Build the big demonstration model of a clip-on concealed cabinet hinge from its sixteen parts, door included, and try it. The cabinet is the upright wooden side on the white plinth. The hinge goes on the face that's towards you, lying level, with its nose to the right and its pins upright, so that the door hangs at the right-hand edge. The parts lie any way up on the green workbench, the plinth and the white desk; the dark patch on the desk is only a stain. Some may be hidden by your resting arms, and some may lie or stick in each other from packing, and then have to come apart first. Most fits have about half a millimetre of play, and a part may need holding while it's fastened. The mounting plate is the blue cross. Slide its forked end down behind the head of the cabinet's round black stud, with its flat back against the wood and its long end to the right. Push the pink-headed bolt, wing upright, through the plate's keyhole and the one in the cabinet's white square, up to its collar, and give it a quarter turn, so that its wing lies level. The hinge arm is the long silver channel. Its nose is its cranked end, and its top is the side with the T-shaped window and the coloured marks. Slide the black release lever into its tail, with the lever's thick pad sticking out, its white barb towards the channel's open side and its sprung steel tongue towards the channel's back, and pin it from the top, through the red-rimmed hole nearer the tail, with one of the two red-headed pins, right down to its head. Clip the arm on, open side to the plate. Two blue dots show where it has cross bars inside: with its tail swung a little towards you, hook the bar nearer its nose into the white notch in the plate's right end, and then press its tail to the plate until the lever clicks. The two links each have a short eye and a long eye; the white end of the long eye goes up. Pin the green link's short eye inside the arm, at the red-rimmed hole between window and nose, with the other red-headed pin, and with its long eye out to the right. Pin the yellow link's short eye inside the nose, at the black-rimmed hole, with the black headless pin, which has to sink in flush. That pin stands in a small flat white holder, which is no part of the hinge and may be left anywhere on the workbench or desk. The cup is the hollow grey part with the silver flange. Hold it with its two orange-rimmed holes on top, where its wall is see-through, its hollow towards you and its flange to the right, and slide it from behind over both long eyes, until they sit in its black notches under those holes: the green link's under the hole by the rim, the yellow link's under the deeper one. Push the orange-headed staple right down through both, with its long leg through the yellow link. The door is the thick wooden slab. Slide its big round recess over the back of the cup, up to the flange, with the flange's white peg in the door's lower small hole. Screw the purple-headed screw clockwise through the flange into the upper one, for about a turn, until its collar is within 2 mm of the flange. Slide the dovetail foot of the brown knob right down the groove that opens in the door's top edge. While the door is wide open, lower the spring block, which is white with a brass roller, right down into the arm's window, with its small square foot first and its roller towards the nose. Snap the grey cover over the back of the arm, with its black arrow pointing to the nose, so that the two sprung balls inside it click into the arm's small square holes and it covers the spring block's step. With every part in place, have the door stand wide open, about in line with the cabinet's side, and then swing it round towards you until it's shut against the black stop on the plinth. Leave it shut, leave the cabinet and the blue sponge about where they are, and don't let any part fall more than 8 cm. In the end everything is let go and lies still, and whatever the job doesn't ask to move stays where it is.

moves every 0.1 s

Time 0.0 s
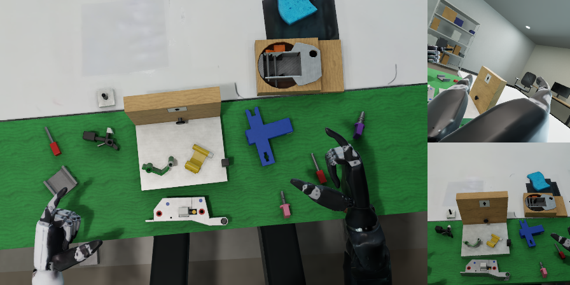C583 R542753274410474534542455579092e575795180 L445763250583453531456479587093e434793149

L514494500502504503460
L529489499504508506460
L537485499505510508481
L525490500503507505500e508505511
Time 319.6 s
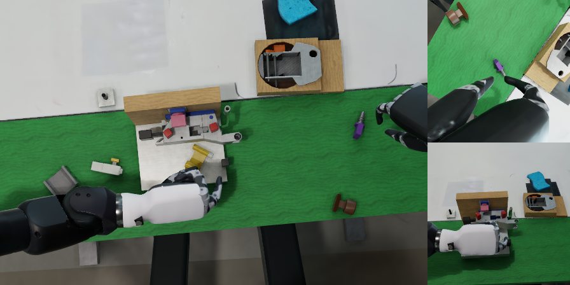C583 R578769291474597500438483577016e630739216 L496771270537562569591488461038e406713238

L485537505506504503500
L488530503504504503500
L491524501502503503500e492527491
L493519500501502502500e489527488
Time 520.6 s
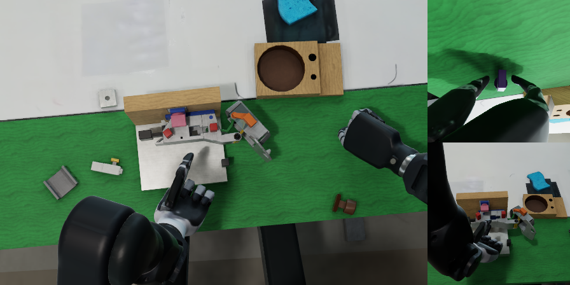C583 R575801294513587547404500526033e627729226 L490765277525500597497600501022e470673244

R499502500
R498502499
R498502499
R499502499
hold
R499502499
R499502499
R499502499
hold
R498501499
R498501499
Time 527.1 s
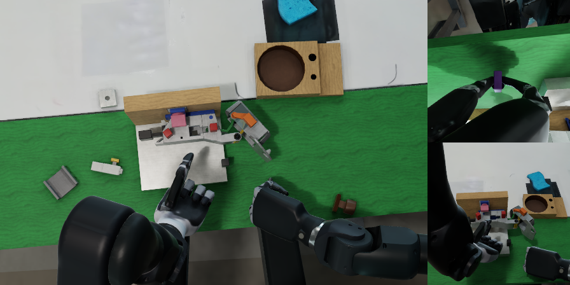C583 R529799260501587550400499503010e615746231 L490765277525500597497600501022e470673244

R499505499
R499506499
R499507499
R499509499
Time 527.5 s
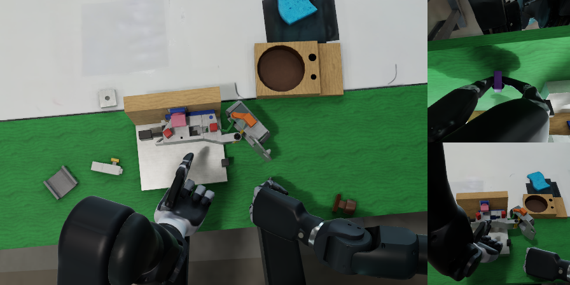C583 R529801260501587550400500503010e615747231 L490765277525500597497600501022e470673244

R499509498
R498506499
R499505498e499507496
R500500500
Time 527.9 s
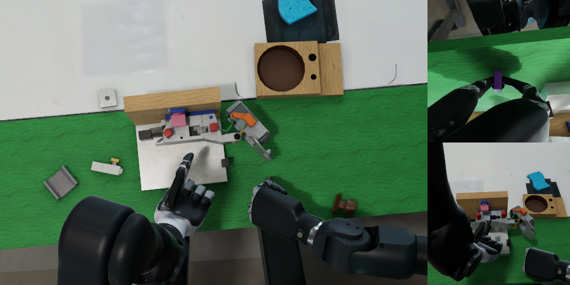C583 R529801261500586551400499503010e614749230 L490765277525500597497600501022e470673244

R500500500500500500495
hold
hold
R500501499500500500522
R500501499500500500522
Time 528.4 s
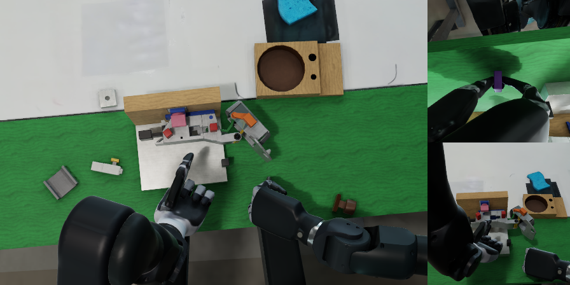C583 R529801261500586550400499503015e614749230 L490765277525500597497600501022e470673244

R500501500500500500513
hold
hold
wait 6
R501495490
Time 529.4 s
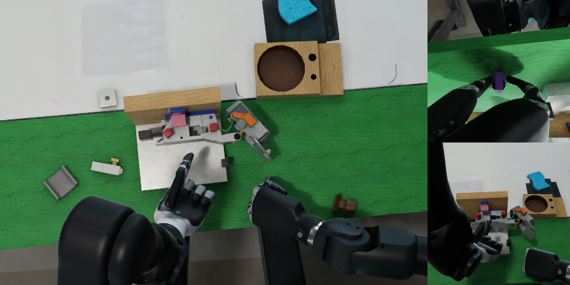C583 R529801260501586551400499503021e615749230 L490765277525500597497600501022e470673244

R503491480
R509488477502500497509
R517488481503501493509
R527487487506501490506
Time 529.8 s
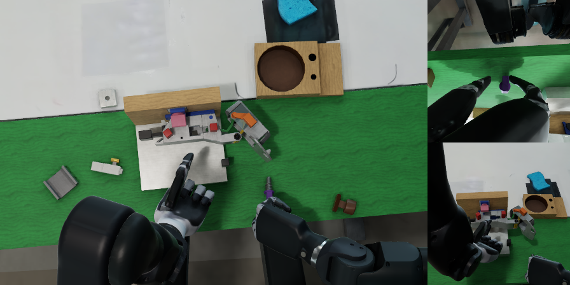C583 R533798253506584554400506502027e617749228 L490765277525500597497600501022e470673244

R533484494508501489500e516489490
R531486497507502490500e515490490
R536484501508504489500
R541479505511506487500
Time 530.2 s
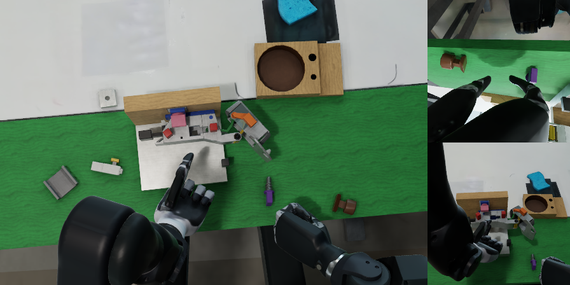C583 R545792253521575563402520508028e621745226 L490765277525500597497600501022e470673244

R539472515514510489500
R533470521514512492500
R519467528514512497500
R510464533515512502500
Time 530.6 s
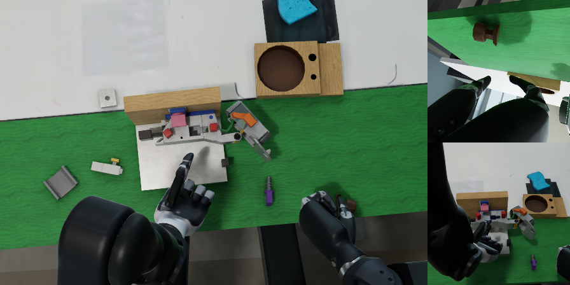C583 R557781261538560571408526528028e623741225 L490765277525500597497600501022e470673244

R497463538516512506500e488506510
R490466540514512508500e481513514
R481473540511511511500
R476475541510511513500
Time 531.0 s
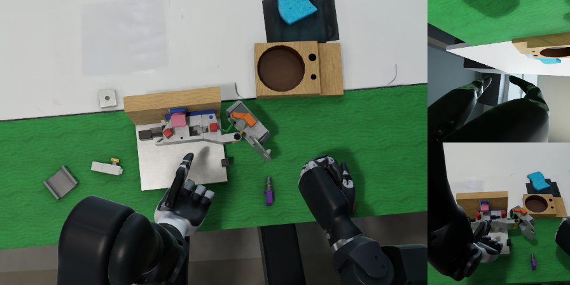C583 R555768277546550574413510547028e617744230 L490765277525500597497600501022e470673244

R475477537507510514500
R475479532505508514500e468519516
R479483525504506512500e472520510
R478491522501506512500
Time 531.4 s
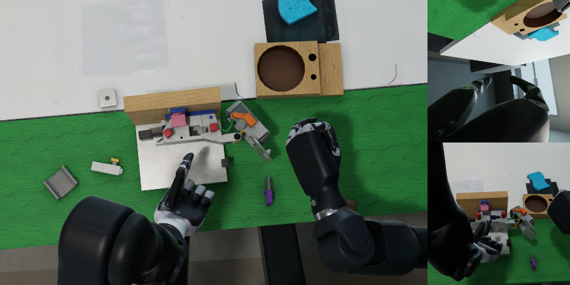C583 R548758290546551573419490558028e607749236 L490765277525500597497600501022e470673244

R477492524500507514500
R482489520501506512500
R482488520500506513500e468518506
R483488524499509516500e462522506
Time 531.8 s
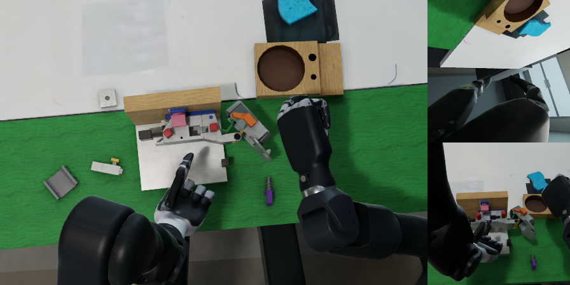C583 R544753300544558568430475567028e597754239 L490765277525500597497600501022e470673244

R481497523495509517500
R478502519493508517500
R483500518493509518500e460515504
R484499518493508518500e458516502
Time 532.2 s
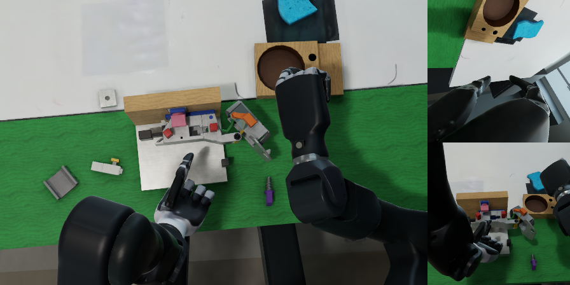C583 R541751309539572558447466578028e585759242 L490765277525500597497600501022e470673244

R482510513491507517500
R481514511490506517500
R484513511490506518500
R487512511490506518500e463510497
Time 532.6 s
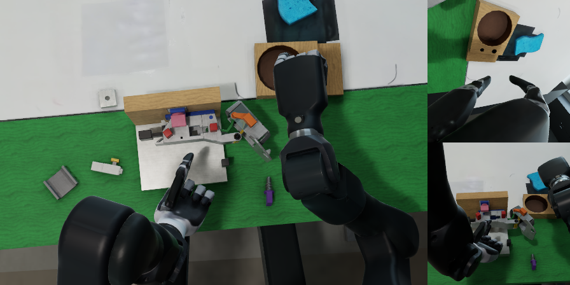C583 R538755314526586544464466587028e574762242 L490765277525500597497600501022e470673244

R487515509489506517500e460512495
R481522505488504516500
R477526502487503516500
R483523503488505517500e468505495
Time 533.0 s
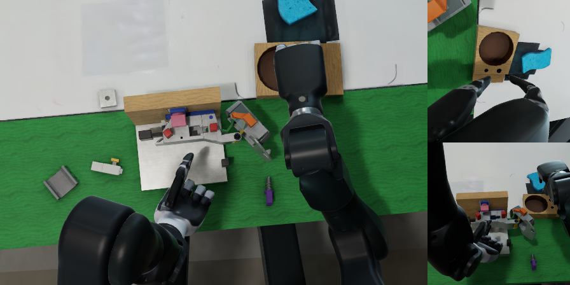C583 R535763317510595529479474594028e562764241 L490765277525500597497600501022e470673244

R485524502488505517500e467506493
R479528498487503516500
R476528495487502514500
R482523496489503513500
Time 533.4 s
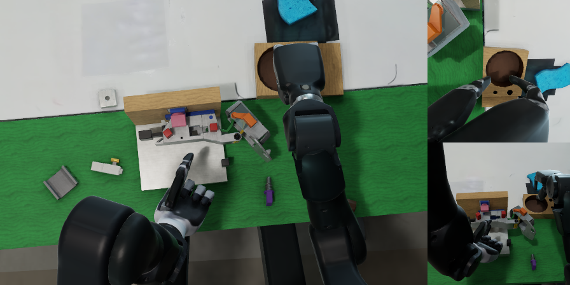C583 R530773317492599513489487598028e554766239 L490765277525500597497600501022e470673244

R486518497492502511500e478502494
R489514497494502509500e478502494
R485512495495500506500
R485510495495499505500
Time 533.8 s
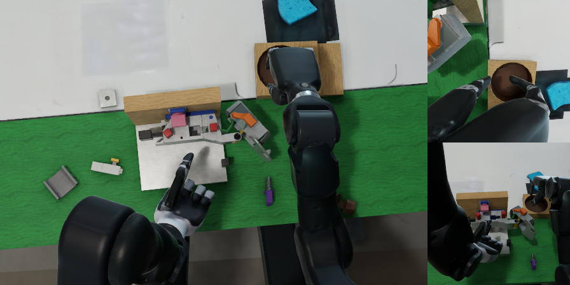C583 R527778316482598505493494600028e548767237 L490765277525500597497600501022e470673244

R491507498496500504500
R494506499497501504500
R494505498497501505500e488499497
R494505498497501505500e488499497
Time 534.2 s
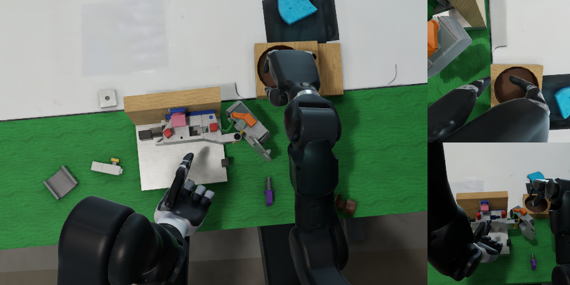C583 R527781315476597500496499600028e546767237 L490765277525500597497600501022e470673244

R491505498498500503500
R491501499
R496499500
R498498501
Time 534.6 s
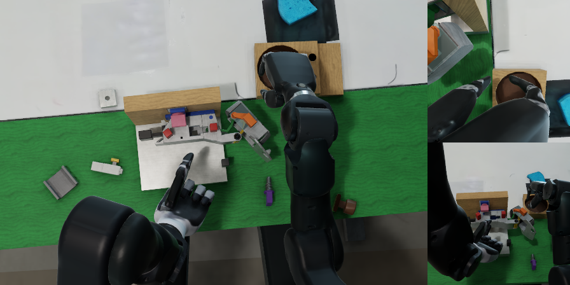C583 R525782315475597499495500600028e545766236 L490765277525500597497600501021e470673244

R499498501
hold
R506505513
R513510525
R512508519
R516504522
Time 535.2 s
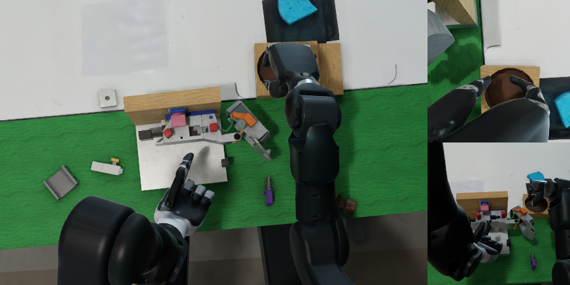C583 R527787321474597498496501600028e547764239 L490765277525500597497600501021e470673244

R516505530
R513503522
R516502524
R515503528
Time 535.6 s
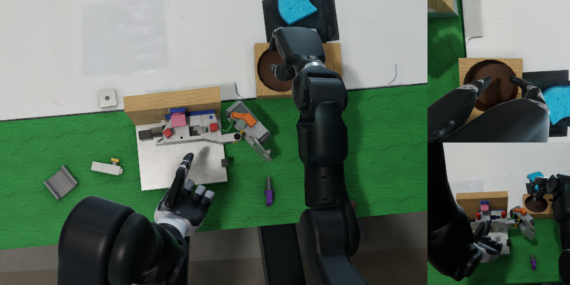C583 R531790330474597499495500600028e550758244 L490765277525500597497600501021e470673244

R514503522
R513501519
R510501520
R509501516
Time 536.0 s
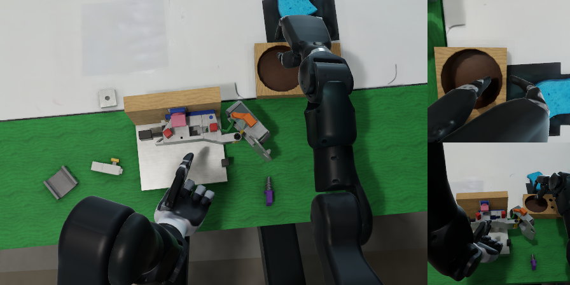C583 R534794336475597498495501600028e553750250 L490765277525500597497600501021e470673244

R506501509
R502502505
R499506502
R499505501
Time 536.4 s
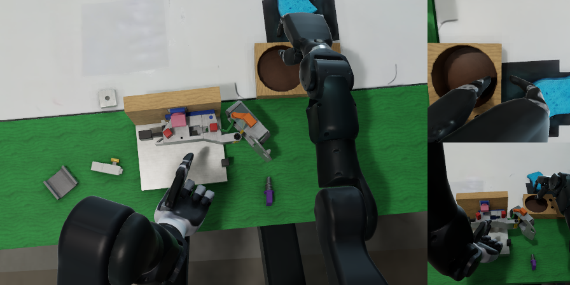C583 R535797338475597498495500600028e554746251 L490765277525500597497600501021e470673244

R500503501
R500502502
R500504502
R500505501
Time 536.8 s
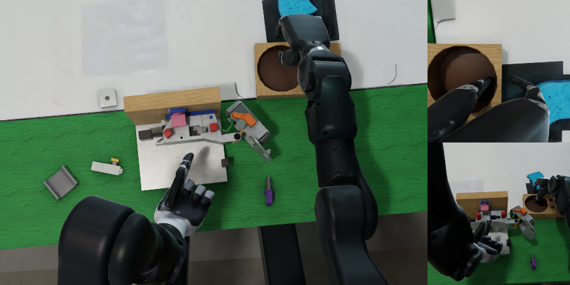C583 R534799338475597498495500600028e554745252 L490765277525500597497600501021e470673244

R500504501
hold
R501498501
R501496502
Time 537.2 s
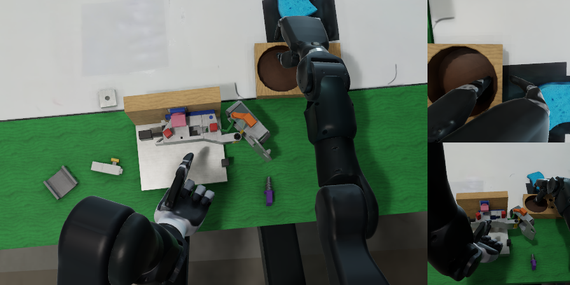C583 R534800338475597499495500600028e554745252 L490765277525500597497600501021e470673244

R501497502
R500498501
R501498501
R501498501
R501498501
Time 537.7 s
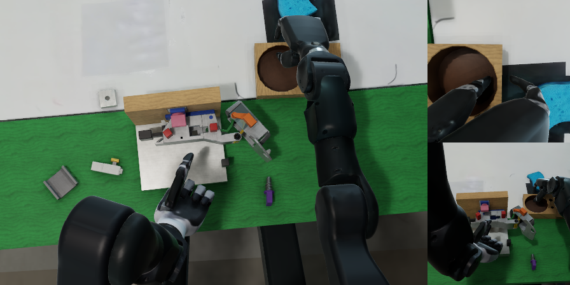C583 R534800338475597499495500600028e554745252 L490765277525500597497600501021e470673244

R501498501
R500498501
R500498501
R500498501
hold
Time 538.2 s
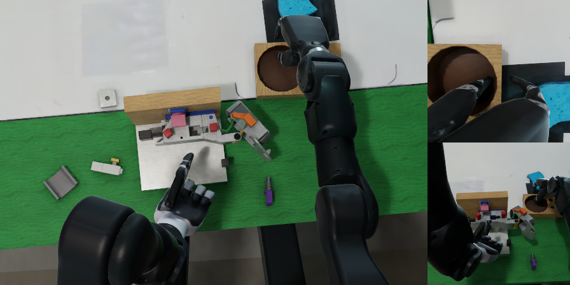C583 R534800338475597499495500600028e554745252 L490765277525500597497600501021e470673244

R501498501
R501498501
R501498501
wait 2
R501499501500500501468
R501500501500500501468
R501499501500500500491
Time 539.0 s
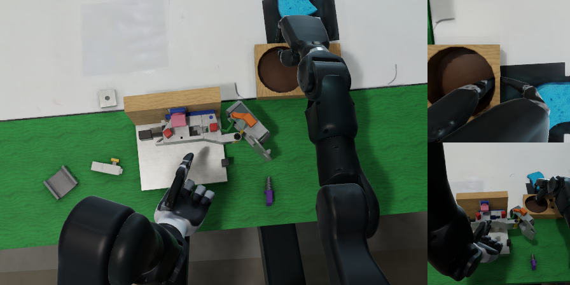C583 R534800338474597498495501600006e554744252 L490765277525500597497600501021e470673244

R501498501
R501498501
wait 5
R501496500
R501492500
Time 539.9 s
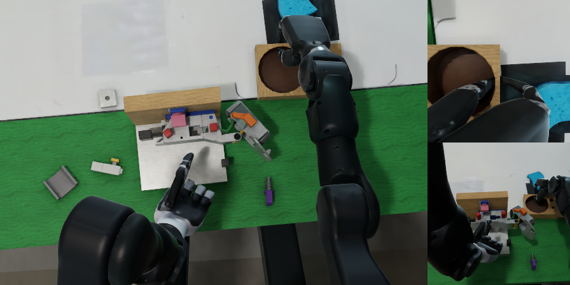C583 R535799337474597498495501600006e555744252 L490765277525500597497600501021e470673244

R500490501
R498490501
R498490501
R498490501
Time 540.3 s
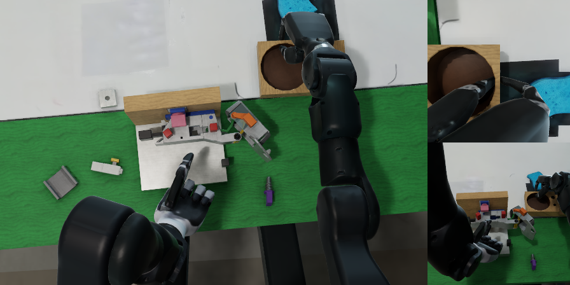C583 R535795338474597498495501600006e555746252 L490765277525500597497600501021e470673244

R498494501
R498498500
hold
hold
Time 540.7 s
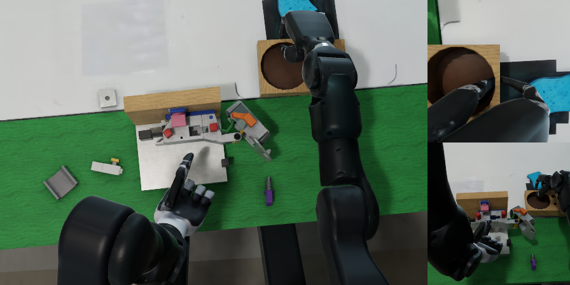C583 R535794338474597498495500600006e555746252 L490765277525500597497600501021e470673244

hold
hold
hold
hold
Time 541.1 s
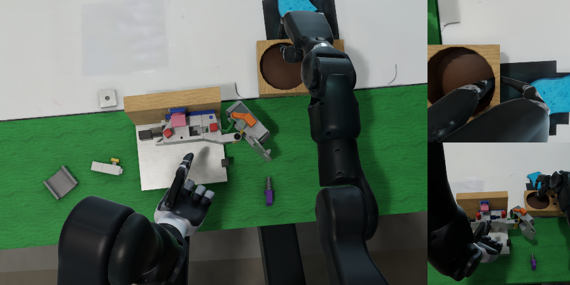C583 R535794338474597498495500600006e554747251 L490765277525500597497600501021e470673244

hold
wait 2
R502494497505495497499
R504488494510490493499
R504488492513487492499
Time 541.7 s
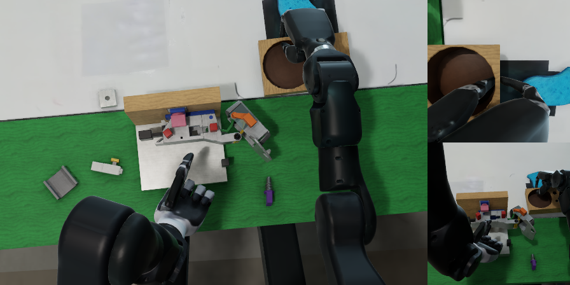C583 R535789338480598506486491599006e555752249 L490765277525500597497600501021e470673244

R504493489512487492499
R505496489512488491499
R506495489513488491499
R507495489512488491499
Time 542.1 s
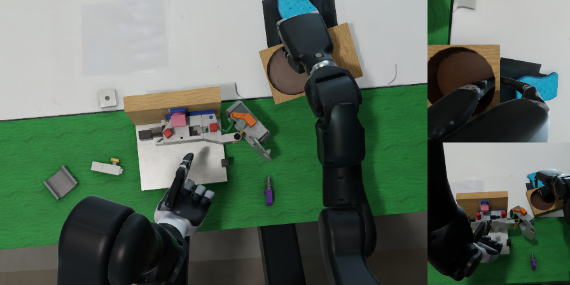C583 R535785334489597520467478592006e559761243 L490765277525500597497600501021e470673244

R509495490512488491499e529518487
R511495491513489491499e536515488
R519495492513490491499
R523497493513490491499
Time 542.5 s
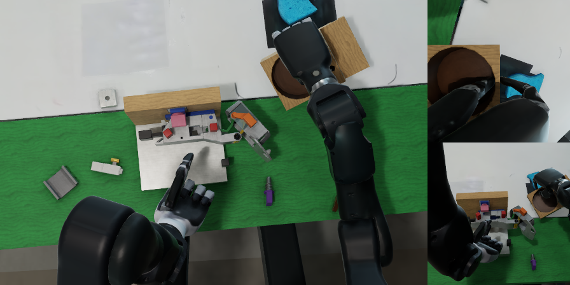C583 R535782330496593536449467579006e568767239 L490765277525500597497600501021e470673244

R518497491513489491499
R515498490513488491499e541503489
R516497491513489490499e546499490
R524496493513490490499
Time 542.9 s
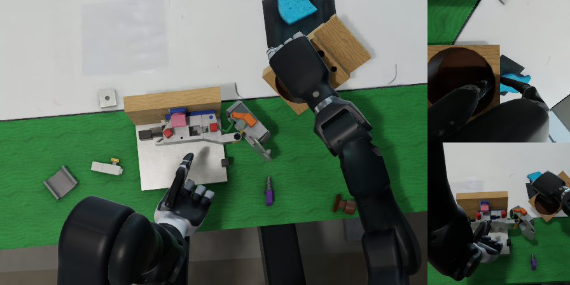C583 R535781326498586552431462561006e580769235 L490765277525500597497600501021e470673244

R529493496513492491499
R522498494513490490499
R517502492512488490499e541488492
R518504492512488490499e543484493
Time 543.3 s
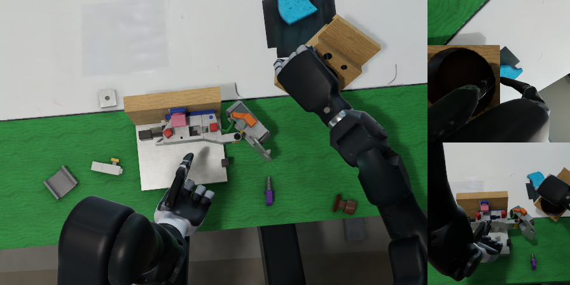C583 R538781322496576565417462540006e592767232 L490765277525500597497600501021e470673244

R527499496514491490499
R532496500515493490499
R523502496513490491499e532482494
R520507494512489491499e530480496
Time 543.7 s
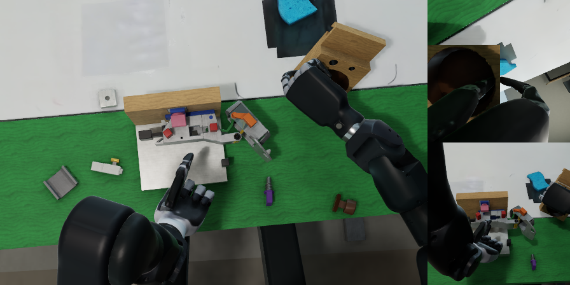C583 R542782319492563577408466518006e603762229 L490765277525500597497600501021e470673244

R527503499513491490499
R530500503514492490499
R524504500514490491499
R521506499513490491499e514485501
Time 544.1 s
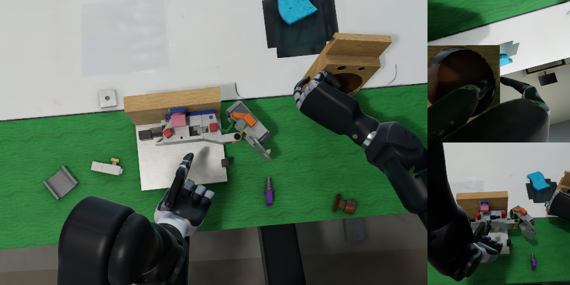C583 R548785317485549586403476497006e609758228 L490765277525500597497600501021e470673244

R522508500513491491499e511485502
R523503503513491491499
R523503505511494493499
R517502504509495494499
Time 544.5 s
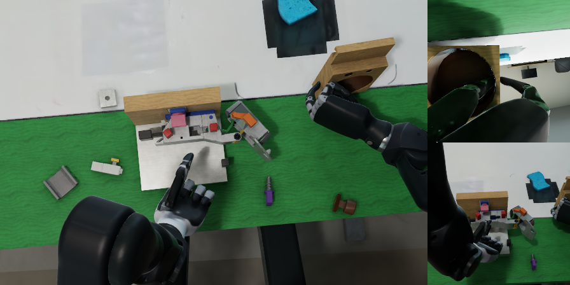C583 R554788316478538590402488482006e611755229 L490765277525500597497600501021e470673244

R512501502507495495499
R510500503506495496499
R510500503507496497499
R510500504507496497499
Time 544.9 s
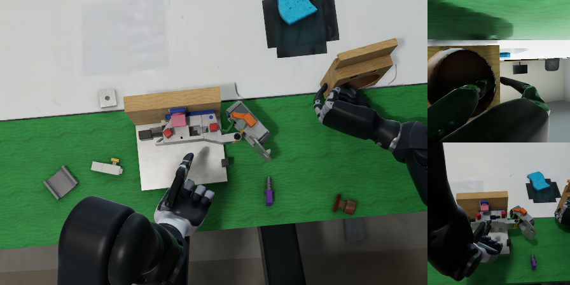C583 R558790316473531591404497472006e611754229 L490765277525500597497600501021e470673244

R507501502505497497499
R503499503503499499499
R501496503
R501497503
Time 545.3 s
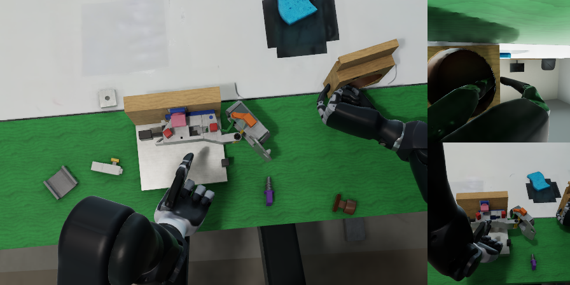C583 R559791316472529591404499470006e610754230 L490765277525500597497600501021e470673244

R501497502
R501496502
R501496502
R501496502
R501496502
R501497502
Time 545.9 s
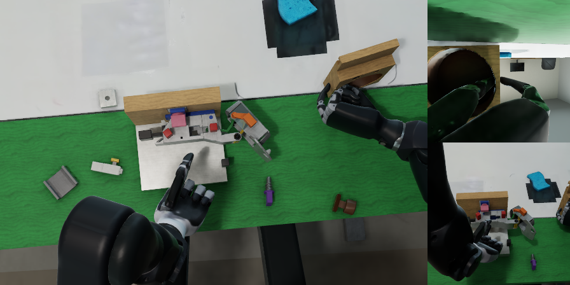C583 R559791317472529591404499471006e610754230 L490765277525500597497600501021e470673244

R501498501
hold
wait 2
R500500506
R499500510501499500499
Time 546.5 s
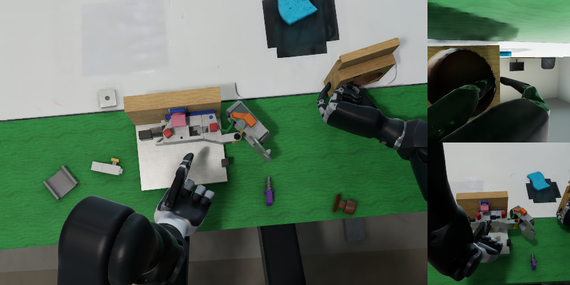C583 R560791318471528591405499470006e609754231 L490765277525500597497600501021e470673244

R497500512
R496499509501500501499
R495500507
R496501507501500501499
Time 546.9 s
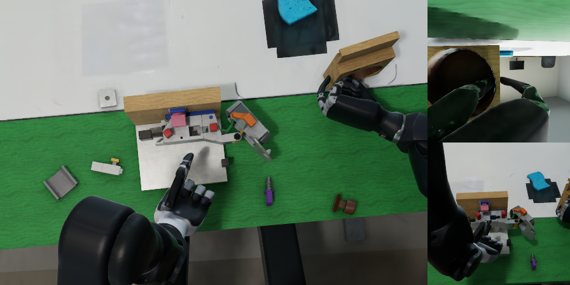C583 R559791321471527592405499470006e605754234 L490765277525500597497600501021e470673244

R496501508
R496500509502500500499
R496499508
R496499505
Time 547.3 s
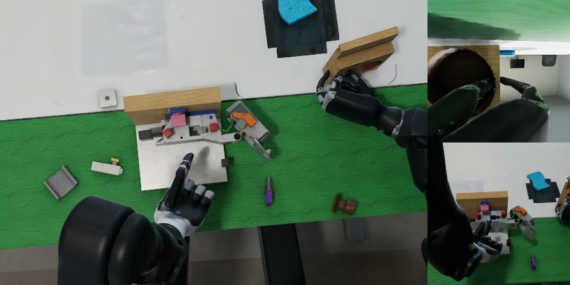C583 R559791323471525592405500470006e602755236 L490765277525500597497600501021e470673244

R497499502
hold
hold
R499504500
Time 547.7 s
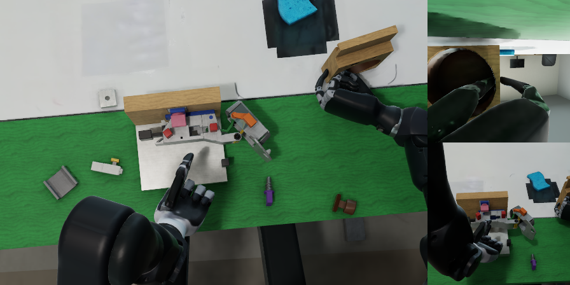C583 R558791324471525592405500470006e601755237 L490765277525500597497600501021e470673244

R500506500
R499509500
R499509500
R498510500
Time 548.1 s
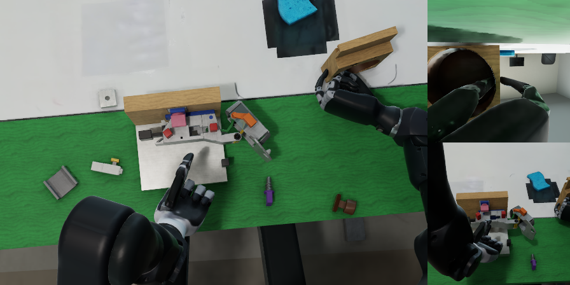C583 R558792324470523593405499470006e599755237 L490765277525500597497600501021e470673244

R498512499
R500500500500500500499
R500500500
R501502499
